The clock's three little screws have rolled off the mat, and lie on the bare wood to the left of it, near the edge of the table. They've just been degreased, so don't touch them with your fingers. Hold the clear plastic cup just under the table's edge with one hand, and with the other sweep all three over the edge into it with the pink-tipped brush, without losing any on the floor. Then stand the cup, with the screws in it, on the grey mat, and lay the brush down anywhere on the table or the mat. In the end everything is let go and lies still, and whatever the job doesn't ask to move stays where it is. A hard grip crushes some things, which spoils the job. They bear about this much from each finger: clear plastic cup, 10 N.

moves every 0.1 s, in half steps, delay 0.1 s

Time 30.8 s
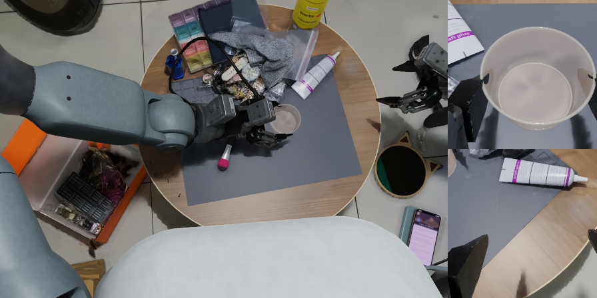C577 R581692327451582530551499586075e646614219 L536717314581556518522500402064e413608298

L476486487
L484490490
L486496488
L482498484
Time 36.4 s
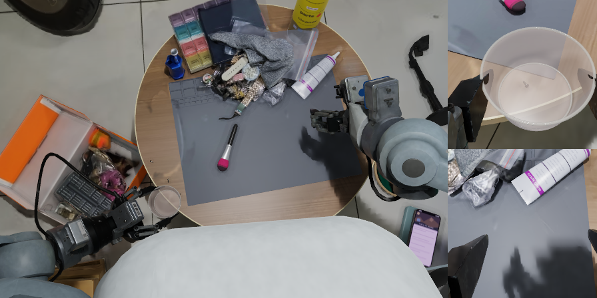C577 R554699317487585550597502523075e645615242 L472716270572557540548500412064e369597237

hold
hold
hold
hold
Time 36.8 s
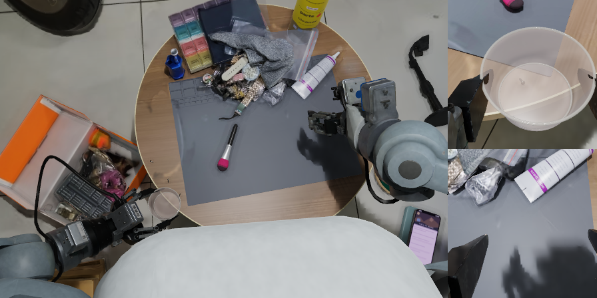C577 R553699317487585550597502523075e645614245 L472716269572557540548499413064e369597237

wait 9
R496500503492500497500 L491500493500494500500
R490502503481500495500 L480502487500486500500
R490496516483500492500 L477506477500484500500
R494494517489500493500 L483506480500488500500
R488498512489502493500 L485504480498488500500
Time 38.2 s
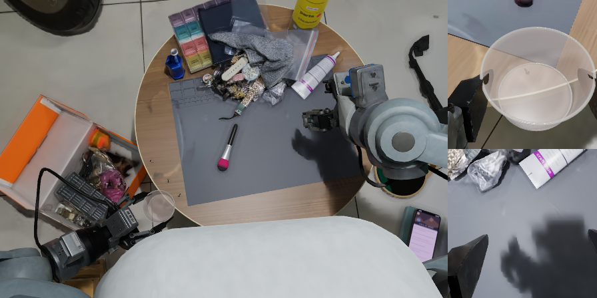C577 R551700316490592539597502522075e642613255 L469717267569556546555501417064e369597237

R479502507485506494500 L483504480498486500500
R473502508487506496500 L481504476498486500500
R475502510487506496500 L481506476498486500500
R474504504492506497500 L485506480498488498500
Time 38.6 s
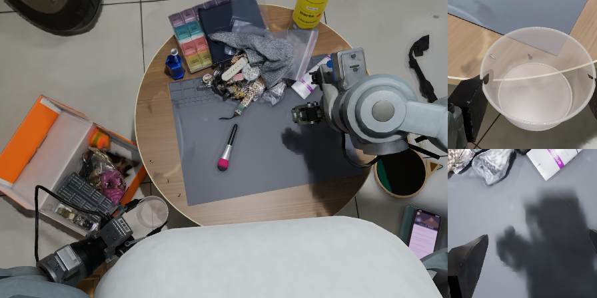C577 R546701315494596528598500519075e637610269 L465717265564556553563501422064e369598236

R474502504498508498500e470482549 L490504483498492498500
R475506493496508499500e472482544 L488506486498492500500
R477506495496508499500 L488506488498492500500
R477508495498508498500 L488504486498492500500
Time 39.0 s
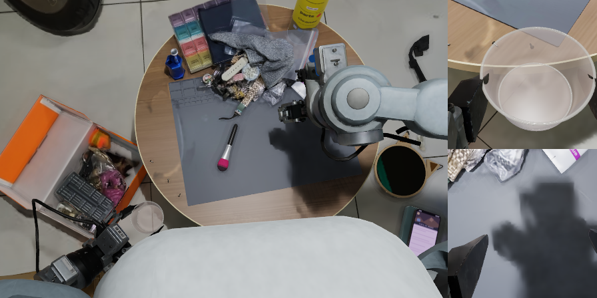C577 R541702315497597524599500513075e630608279 L463717262561556556568500426064e368600234

R475508493498508498500 L488504488500492500500
R473508492496508501500 L490506485498492500500e495508480
R477506495496508501500 L488506488498494500500
R479506495498508498500e472492530 L493502495
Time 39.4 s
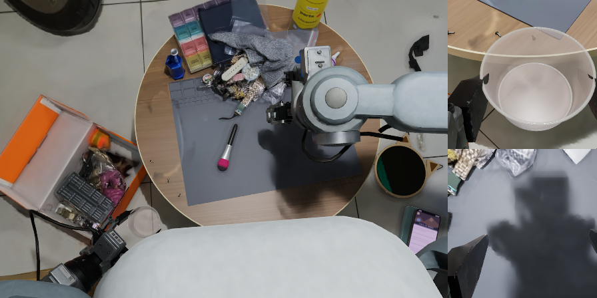C577 R536704313498597522600500507075e624608286 L461718260558557559571500430064e368601232

R475506493498508500500e468492533 L495502497
R475508491498506500500
R475508493498508500500
R475508491498508498500
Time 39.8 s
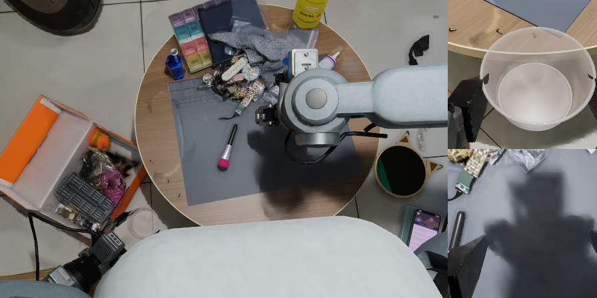C577 R530705312499598521600500501075e619607293 L460718260557557559572500430064e368601232

R473508492498508500500
R473508492498508500500
R477508493498508500500
R475506493498508500500
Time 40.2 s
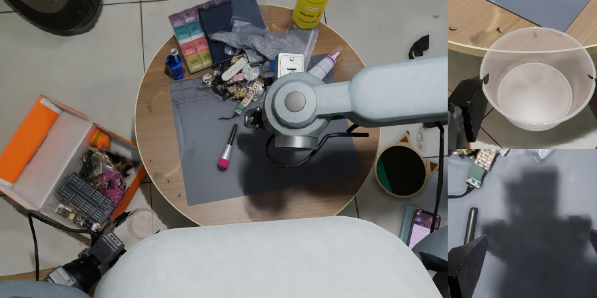C577 R525707310501598519600500494075e612608298 L460718260557557559572500430064e368601232

R475506491498508500500
R471508492498508500500
R473508492498508500500 Le498500488
R473508492498508500500 Le498500488
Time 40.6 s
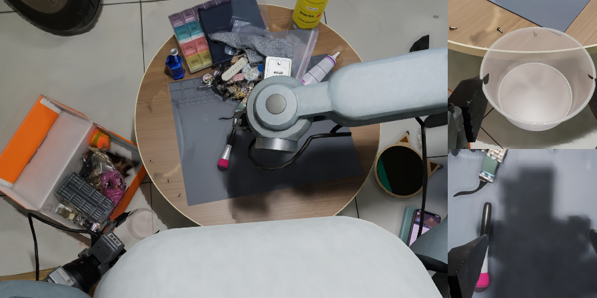C577 R520708308502598518599500488075e606610303 L460718260557557559572500431064e368601231

R472508490498510500500e470526518
R472508490498510500500e470526516
R473506492498508500500
R477506493498506500500
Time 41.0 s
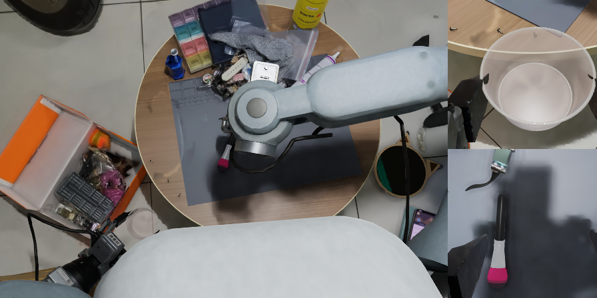C577 R515710306503599517598500482075e599614306 L460718260557556559572500431064e368601230

R479506495498506500500
R481506495498506500500
R481504495498506500500
R485504494
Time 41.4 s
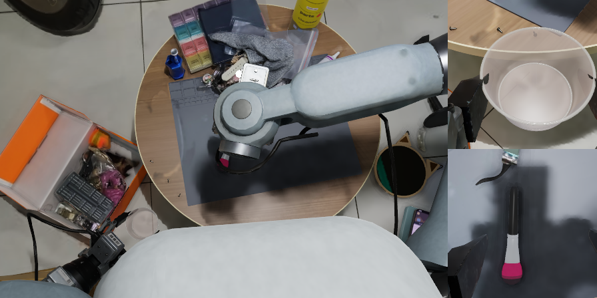C577 R511711305504599516597500477075e594615309 L460718260557557559572500430064e368601230

R485504496498504500500
R487504496
R487502496498504500500
R489502495
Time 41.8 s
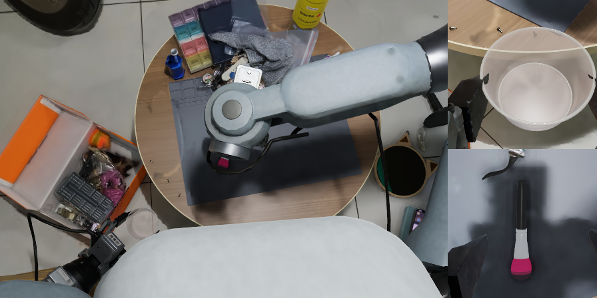C577 R508711304504599515597499475075e591616310 L460718260557557559572500430064e368601230

R490502497500504500500
R492502497
R492502497498502500500e494518501
R492502497498504500500e496518501
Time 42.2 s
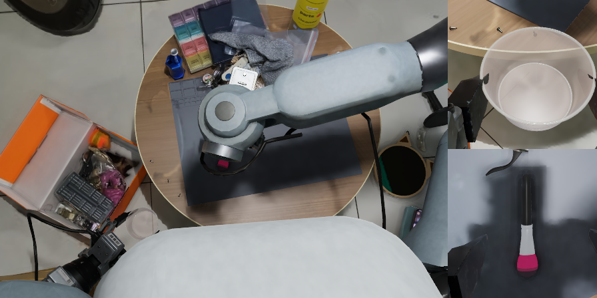C577 R506712304505599514596499473075e589617311 L460718260557557559572500430064e368601230

R490504497
R488502498500502500500
R490502497500504500500
R490502497 Le499500490
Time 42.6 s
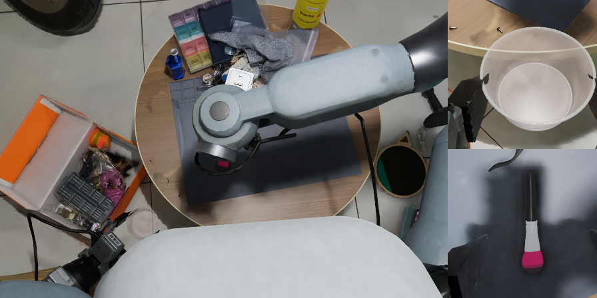C577 R505712303505599513596499471075e587619312 L460718260557557559572500430064e368601230

R492502497498502500500 Le498500488
R492502497
R496502499
hold
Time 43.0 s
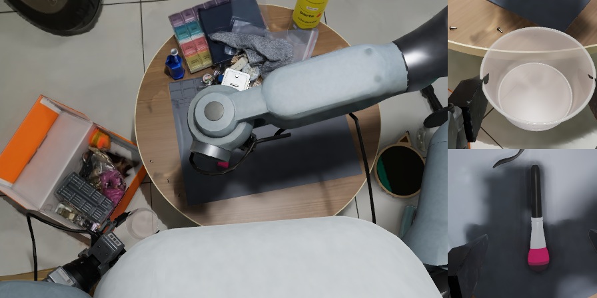C577 R503713303505599513595499469075e585620312 L460718260557557559572500431064e368600229

hold
hold
hold
hold
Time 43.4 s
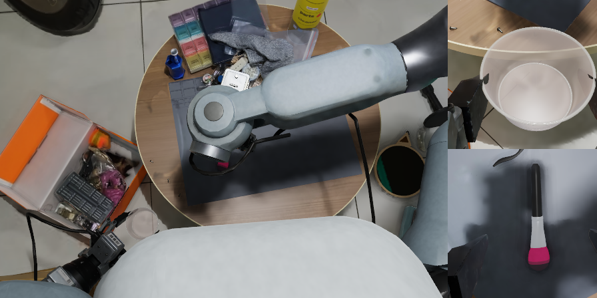C577 R503713302505599513595499469075e585620312 L460718260557557559572500430064e368601229

hold
R503506504496502503479 L502512502
R505512505492502503479 L502524502
R505518505490502503485 L501528506
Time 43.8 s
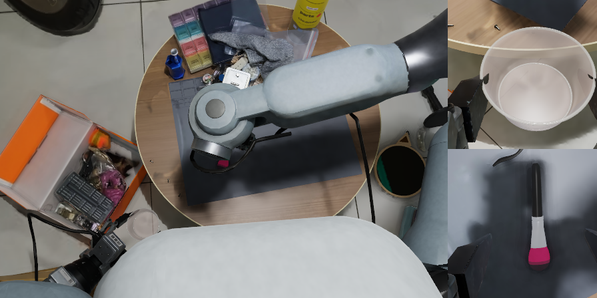C577 R503714303505599511595499469064e587621312 L461719259557557559572500430064e367602227

R503518504490500503500 L501530506
R505518503490500503500 L501528508
R505516505488500504500 L499528508
R503514504492502503500 L499522506
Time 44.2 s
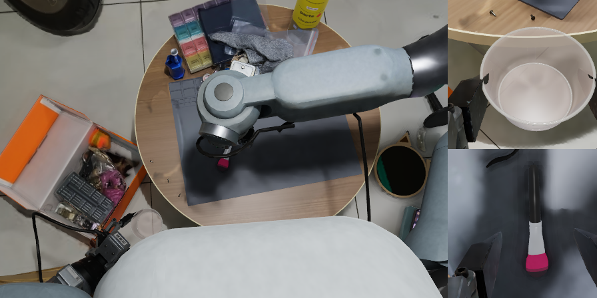C577 R504717304502600504595499470055e591627309 L461725260557557559572499430064e366608221

R503514504492502503482 L499522506
R502514502492500503482 L501526506
R505516505492502503487 L499528506
R503518504492500503500 L499528506
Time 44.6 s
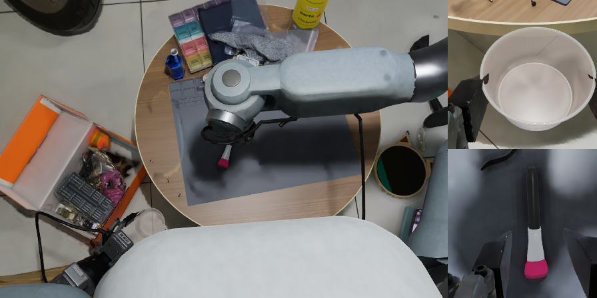C577 R505720304500600499595499469039e594632307 L462731260558557559572499430064e366613216

R503518504490500503500 L499528506
R503516504490500503500 L499530508
R505512503492502503500 L499522506
R502512500 L499522506
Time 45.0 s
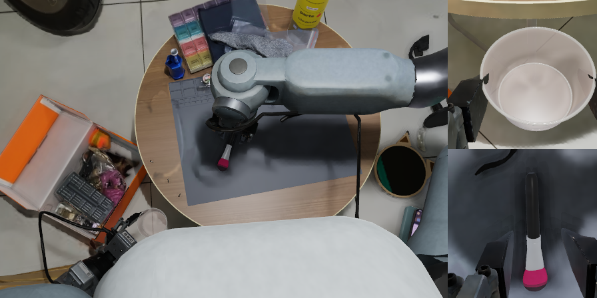C577 R506723305498600493595499469037e597637304 L462736261557557559572499431064e367619211

R500512500 L501526506
R500514500 L499528506
R500514500 L499528506
R502514498e497494505 L499526506
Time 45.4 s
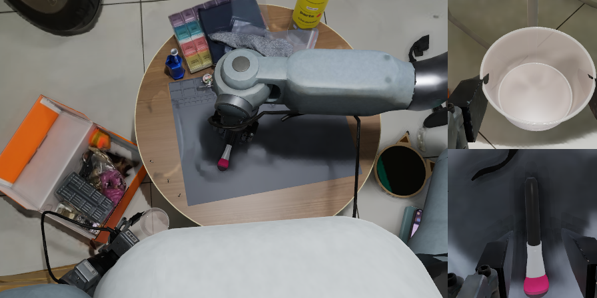C577 R506725306498600492595500469037e597639303 L463741261557557559572499431064e368624206

R500510498e497492505 L499518506
R500506500 L501512510
R500504500 L508510513
R500504500 L508510515
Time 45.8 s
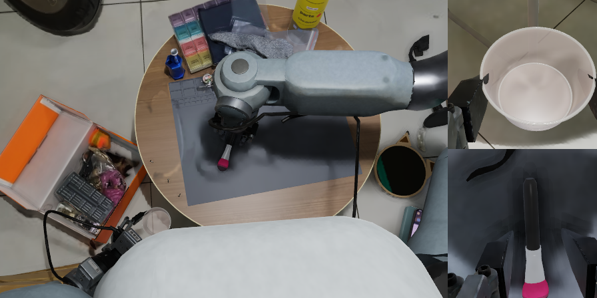C577 R506727305498600491595500469037e597638304 L463745262557557559572500430064e369628204

R500506500 L508508513
R500506500 L506508513
R500506498 L506506511
L504504512
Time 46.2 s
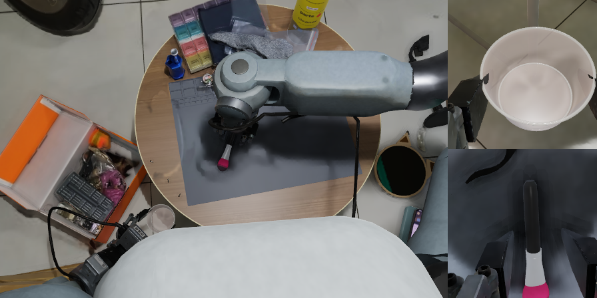C577 R506728306498600491595500469037e597638304 L465747264557557559572500430064e370632202

L506500511
L506498511
L506498511e504508487
L508498511e504508487
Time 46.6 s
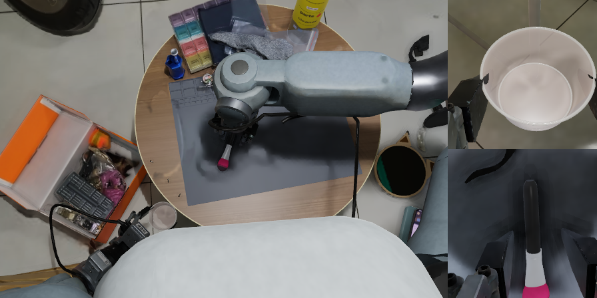C577 R506728305498600491595500469037e597639304 L466748265557557559572500430064e371633201

L507498509
L507496509
L508494511
L508496511
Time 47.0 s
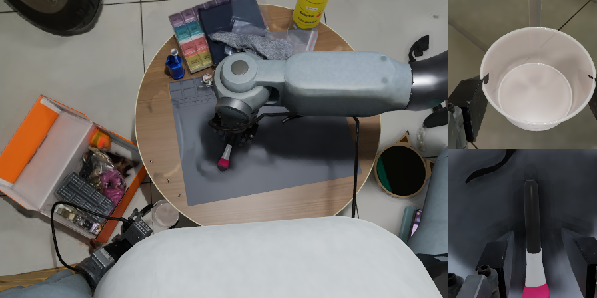C577 R506728305498600491595500469037e597639304 L467748267557557559572500430064e371635199

L508496511
L508496511
L508496511
L505496507
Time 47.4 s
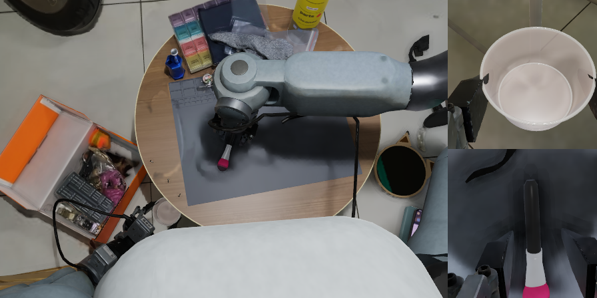C577 R506728305498600491595500469037e597639304 L469748268557557559572500430064e372636199

L503496506
L501498504
L501498504
L501498504
L501498504
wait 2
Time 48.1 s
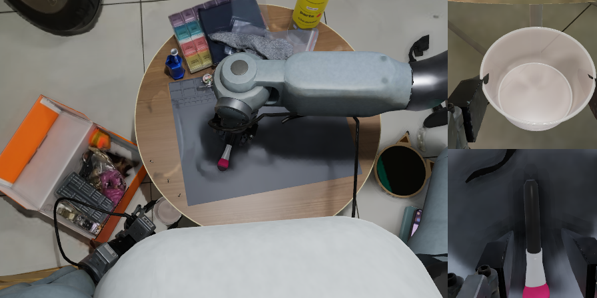C577 R506728305498600491595500469037e597639304 L469748269557557559572500431064e372636199

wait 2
R500500500500500500463
R500500500500500500463
R502500500500500500474
R502500500500500500487
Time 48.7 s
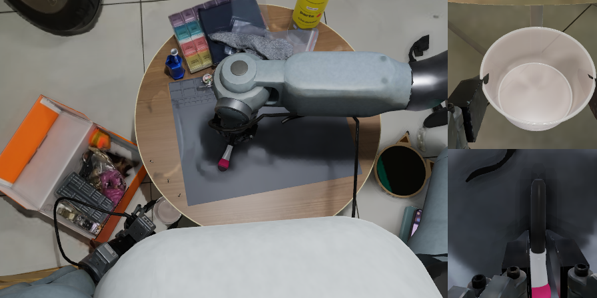C577 R506728305498600491595500469014e597638304 L469748269557557559572500431064e372636199

R502500500500500500487
R502500500500500500487
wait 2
R496484501507488505490
R492470501514474512490
R490462501519468518490e530440500
R492464499519470518490e531428502
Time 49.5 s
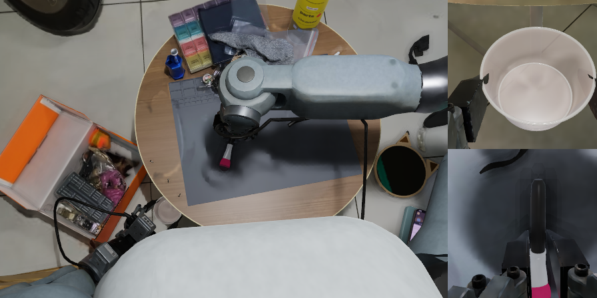C577 R505725306492600497598507481014e600636303 L469747269557557559572500431064e372636199

R496470501520470513490
R494478501520470513490
R492482497516470516490
R492482497516470516490e530454486
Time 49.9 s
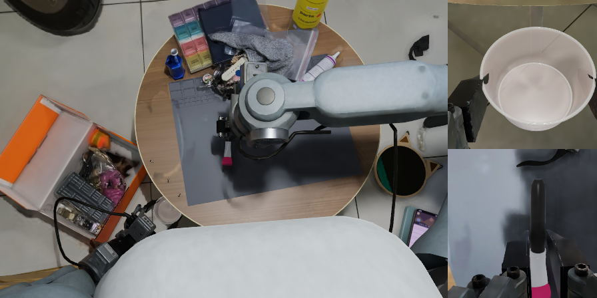C577 R503720306480598508598520504014e607626301 L469747269557557559572500431064e372636199

R492482499518470516490e529446488
R496484501520468513490
R496488499518470514490
R494488497516470516490
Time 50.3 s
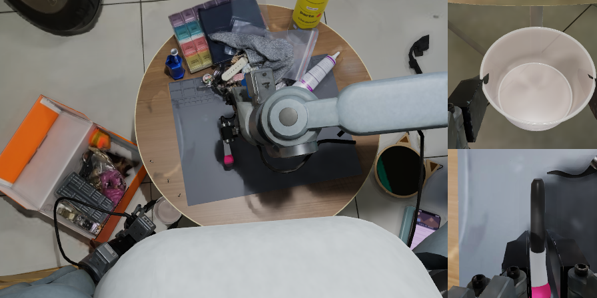C577 R501717307466593515591528530014e613620297 L469747269557557559572500431064e372636199

R494488499516472516490e529466478
R496488499516472514490e524462481
R496488501518470514490
R496490501518472516490
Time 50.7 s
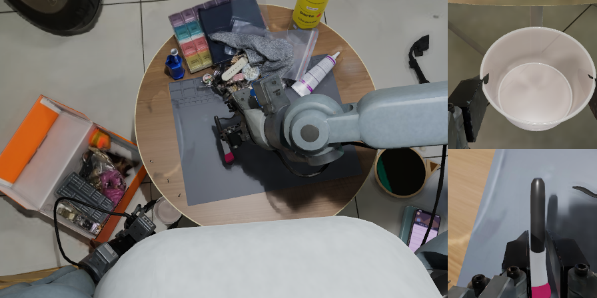C577 R498714307452586518578533553014e620615292 L469747269557557559572500431064e372636199

R494492501516472516490
R494494499516472514490e519486479
R496494503516472514490e514484484
R497490505516472514490
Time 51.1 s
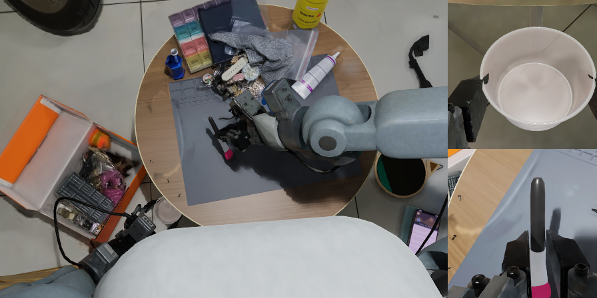C577 R496712306438577516560533573014e625614286 L469747269557557559572500431064e372636199

R497492508518472514490
R493492509518472516490
R495492509518474516490
R497492508518474516490
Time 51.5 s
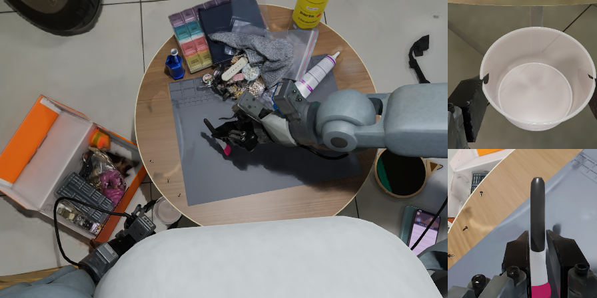C577 R494709306427567511538528588014e627613284 L469747269557557559572500431064e372636199

R495494505516472516490
R495496507516472514490
R495496509518472514490
R493492507518472516490
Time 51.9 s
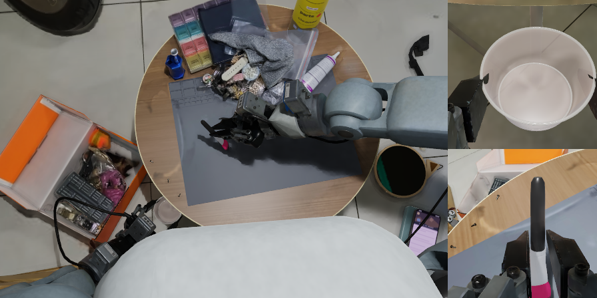C577 R493707306418557502515519597014e627614284 L469747269557557559572500431064e372636199

R493494507518472516490
R493494507518472514490e478496527
R493494507518472514490e474494530
R495492509518470516490
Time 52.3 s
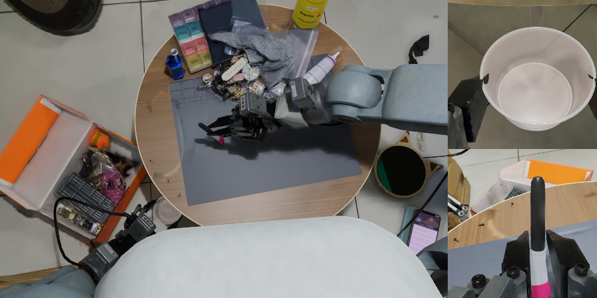C577 R491705305413548490492506599014e624614287 L469747269557557559572500431064e372636199

R499498510511484509490
R499502510
R496496503
R496496503
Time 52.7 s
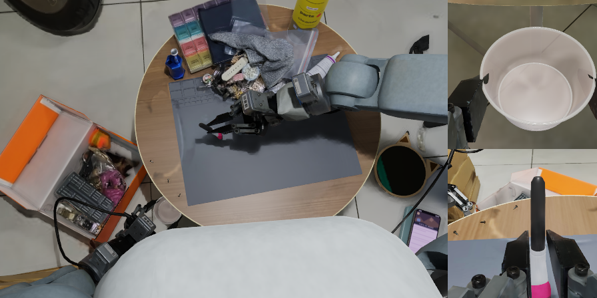C577 R491705306412544484482499598014e622615290 L469747269557557559572500431064e372636199

R496496501
R496496501
R496496501
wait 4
R495500491499498504490
R489500479497496508490
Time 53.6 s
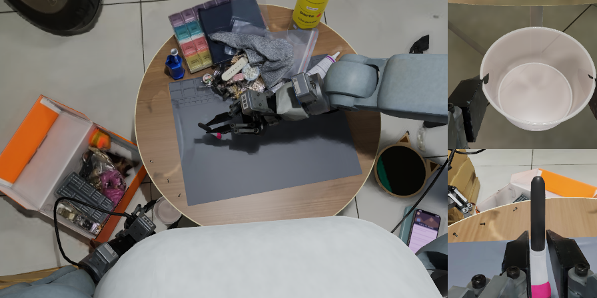C577 R490705306411543484482499598014e621615290 L469747269557557559572500431064e372636199

R488504471495494509490
R490506471497494508490
R490504473497494510490e482504517
R491504477497494508490e480500519
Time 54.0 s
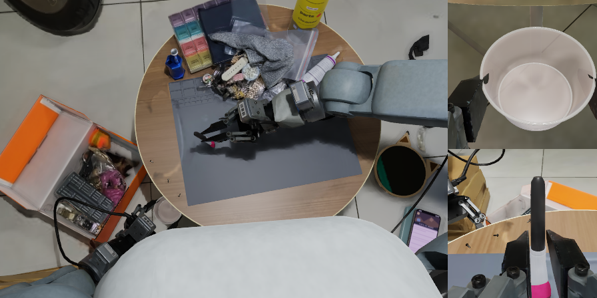C577 R488704301409537480478500598014e620618292 L469747269557557559572500431064e372636199

R493508477497494506490
R493506477497496508490
R492508471495496509490
R490506473495494509490
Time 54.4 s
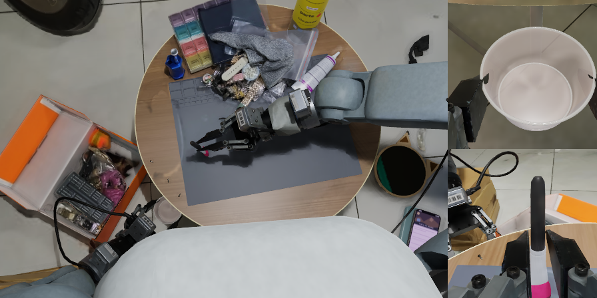C577 R485705296408530476474500597014e617619294 L469747269557557559572500431064e372636199

R488504473497494510490e482516515
R489504477497496508490
R492510475497494506490
R492508473497494508490
